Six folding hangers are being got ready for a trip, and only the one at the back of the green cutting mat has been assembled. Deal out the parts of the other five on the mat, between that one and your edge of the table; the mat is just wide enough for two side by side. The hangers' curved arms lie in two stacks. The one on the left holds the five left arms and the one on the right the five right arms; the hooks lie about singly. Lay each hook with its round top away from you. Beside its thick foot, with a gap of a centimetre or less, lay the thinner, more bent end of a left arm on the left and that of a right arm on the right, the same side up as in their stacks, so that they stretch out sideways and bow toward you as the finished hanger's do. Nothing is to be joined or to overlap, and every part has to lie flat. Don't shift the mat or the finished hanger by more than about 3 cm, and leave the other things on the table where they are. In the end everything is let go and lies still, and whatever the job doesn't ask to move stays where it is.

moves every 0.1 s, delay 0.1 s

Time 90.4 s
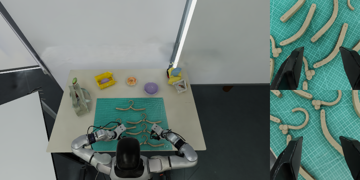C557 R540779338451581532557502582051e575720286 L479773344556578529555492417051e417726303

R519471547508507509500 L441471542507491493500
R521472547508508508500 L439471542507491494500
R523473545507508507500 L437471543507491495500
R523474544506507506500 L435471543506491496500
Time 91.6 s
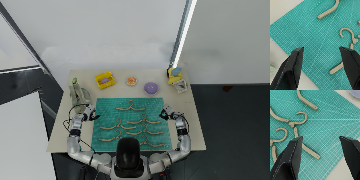C557 R553762370444565551568502573051e572729301 L431755374557566548570492429051e415722299

R499493502 L496494502
R499493502 L496494501
R499493502 L497495501
R500495502 L499496502
R500497501 L500497501
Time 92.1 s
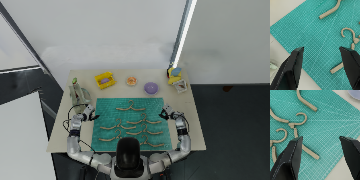C557 R553761370444565552568501573051e572728301 L430754374556566549570493429051e415721299

L500498501
L501498500
hold
hold
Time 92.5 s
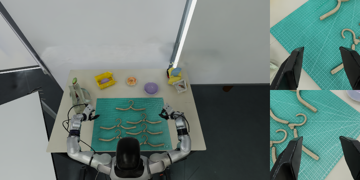C557 R553761371444564552568501573051e572728301 L430753374557565550571493430051e415721299

hold
hold
hold
hold
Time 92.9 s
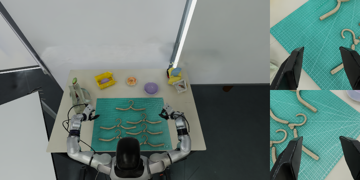C557 R553761371444564552568500573051e572728301 L430753374557565550571493430051e415721298

hold
hold
hold
hold
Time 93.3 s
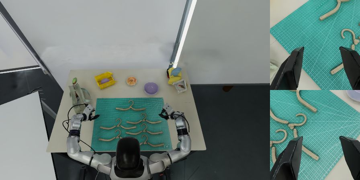C557 R553761371444564552568500573051e572728301 L430753374557565550571493430051e415721298

hold
hold
hold
hold
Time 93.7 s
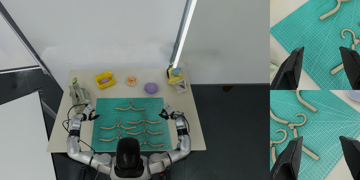C557 R553761371444564552568501573051e572728301 L430753374557565550571493430051e415721298

done
